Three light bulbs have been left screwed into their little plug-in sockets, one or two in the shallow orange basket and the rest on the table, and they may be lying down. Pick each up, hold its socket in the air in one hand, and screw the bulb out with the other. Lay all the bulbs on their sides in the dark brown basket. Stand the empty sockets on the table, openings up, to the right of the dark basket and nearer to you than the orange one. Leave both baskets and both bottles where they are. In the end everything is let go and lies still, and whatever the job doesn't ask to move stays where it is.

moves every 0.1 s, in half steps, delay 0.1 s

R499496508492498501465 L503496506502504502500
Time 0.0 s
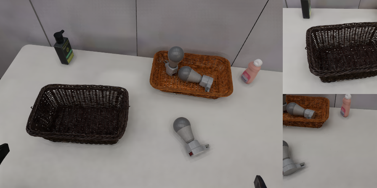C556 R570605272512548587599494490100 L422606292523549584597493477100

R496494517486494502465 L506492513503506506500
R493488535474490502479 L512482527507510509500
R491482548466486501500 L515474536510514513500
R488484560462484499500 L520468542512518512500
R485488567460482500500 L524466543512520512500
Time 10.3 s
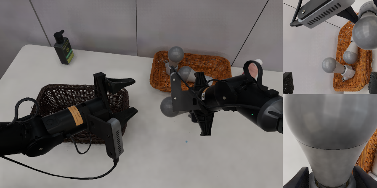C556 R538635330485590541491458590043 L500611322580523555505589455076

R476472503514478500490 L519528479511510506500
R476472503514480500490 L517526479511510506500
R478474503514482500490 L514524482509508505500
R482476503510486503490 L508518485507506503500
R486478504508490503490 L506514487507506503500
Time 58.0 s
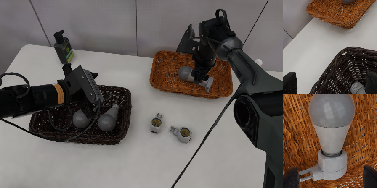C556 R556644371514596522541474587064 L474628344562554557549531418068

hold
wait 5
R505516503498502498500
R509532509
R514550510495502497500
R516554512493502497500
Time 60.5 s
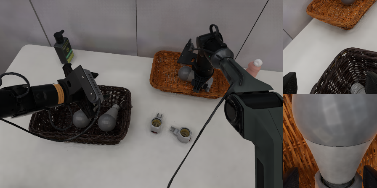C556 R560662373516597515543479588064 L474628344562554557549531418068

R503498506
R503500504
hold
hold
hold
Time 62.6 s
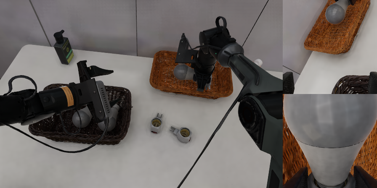C556 R554648368509596526520473594045 L486622339572542556527557422074

R461438467517474508490 L529504476523516507500
R459438457517474508490 L530504471525516506500
R461444457517476508490 L528504472523514507500
R457446452517474508490 L530504467525514508500
R452450446519470507490 L531504465527516508500
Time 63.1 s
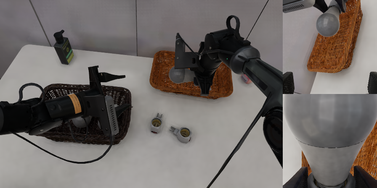C556 R548637359500594535504465594045 L494620334577535553515571431074

R457460452517474506490 L526504470523512509500
R456468448517474508490 L525506464525514508500
R455472442517472508490 L528506458527514508500
R458476447515476508490 L525508462523512507500
R460478449515476506490 L523508464523510507500
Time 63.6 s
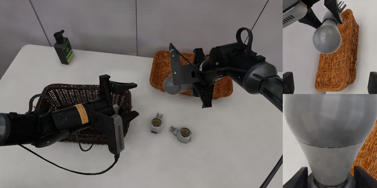C556 R541631347490591541487458590045 L501619325582529550504583445074

R465480453515480506490 L519508467521510507500
R469482454513482506490 L516508469519508507500
R472484462511484506490 L512510474517506508500
R476486475511488506490 L506510483513504506500
R481486479511490506490 L502512488509502505500
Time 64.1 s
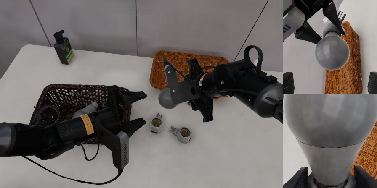C556 R536630337483588544475453585045 L506618318585525547497591458074

R483488482509492505490 L501512492509502505500
R485488482509494505490 L501512492507500505500
R486488484509494505490 L499512494507500505500
R486488484509494505490 L497512494507500505500
R486488486509494505490 L497512494507500503500
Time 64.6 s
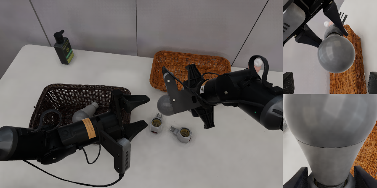C556 R535629333480587546471450582045 L507618316585523547495593463074

R486488488509496505490 L497512494507500503500
R489488494507498505490 L497512496
R490488497507500505490 L496512501
R492490499505500505490 L494512501
R492492501505500505490 L494512503
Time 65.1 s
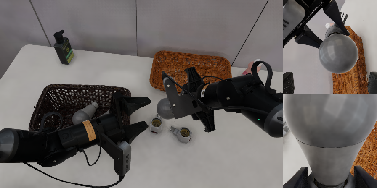C556 R534628330479586547468449580045 L507618315586522546494594466074

R492492501505500505490 L494512503
R492492501505502503490 L496510503
R494492503 L496506503
R496494501 L498504502
hold
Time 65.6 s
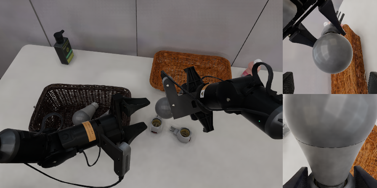C556 R533628330477585548470447579045 L507619315585523547493594466074

hold
hold
hold
hold
L523504509
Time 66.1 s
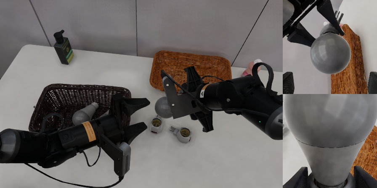C556 R533627330477584549470446579045 L507619315585523547493594466074

L543508516
L552506521500498500500
L538498513
L532500512
L530502510
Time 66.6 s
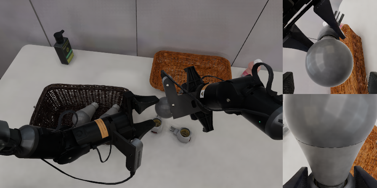C556 R533627330477584549470446579045 L513621319585523548493594466074

L530504510
L523502507
L519500505
L519500505
L521500505
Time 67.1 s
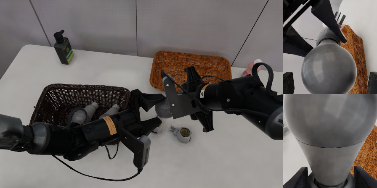C556 R533627330477584549470446579045 L517623321584523548493594466074

L521502505
L521502505
L519500503
L514498502
L510496499
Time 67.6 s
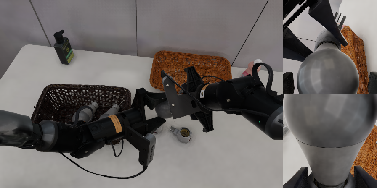C556 R533627330477584549470446579045 L520623322584523548493594466074

L508498497
L506498497
L506496497
L506496499
L506496499
L504496497
hold
